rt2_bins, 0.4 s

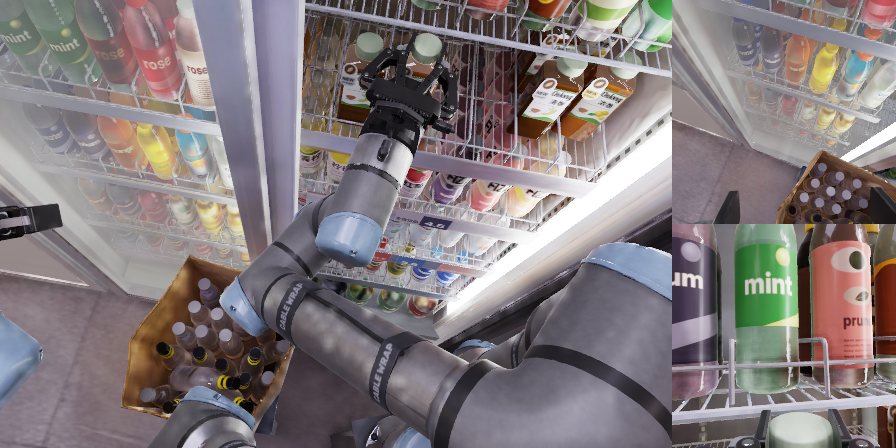R 535 -279 204, 83 -53 14, -54 -84 -2, 41. L 379 278 139, 49 -1 -87, 1 -100 1, 88. Camera 85 -12 695, 38 -16 -91, -19 -98 9

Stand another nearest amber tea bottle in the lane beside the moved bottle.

0 130 127 121 129 133 128 251 128 128 128 128 128 128 0
